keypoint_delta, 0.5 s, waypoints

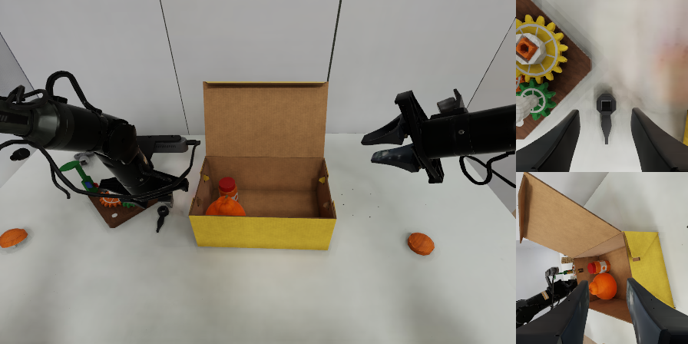R 195 294 372, -67 55 50, 54 82 -19, 35. L -223 443 386, 1 97 26, 100 0 -1, 48. Camera 491, -1 68 73, 100 2 0

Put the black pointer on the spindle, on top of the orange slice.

R500500500502504499498496501 L501534505505498505496499502
